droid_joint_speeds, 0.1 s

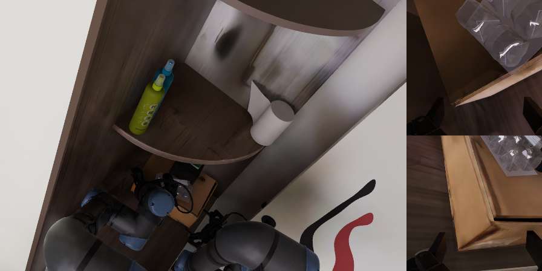R joints -126 -125 -136 32 130 -72, 443 -497 46, 79 23 -57, 54 -70 47, 88. L joints -128 -130 -95 -12 108 39, 574 -292 66, 60 -8 -80, -77 -33 -54, 87. Camera -125 197 1415, 51 -44 -74, -22 -90 38

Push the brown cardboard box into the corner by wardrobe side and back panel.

[0.00, 0.01, 0.00, -0.01, 0.00, 0.00, 0.00, 0.00, 0.01, -0.01, 0.00, 0.00, 0.00, 0.00]
